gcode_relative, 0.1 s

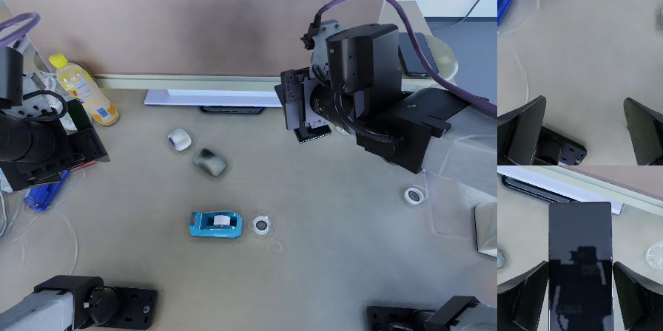R 390 -73 185, 80 31 -52, 36 -93 0, 72. L 233 344 185, 44 26 -86, 50 -87 -1, 87. Camera 55 5 554, 46 6 -89, 6 -100 -3

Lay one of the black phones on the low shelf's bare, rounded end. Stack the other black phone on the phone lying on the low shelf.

T1 G91 G1 X0.8 Y-18.3 Z16.3 A0.2 B0.0 C-0.8 S59.6
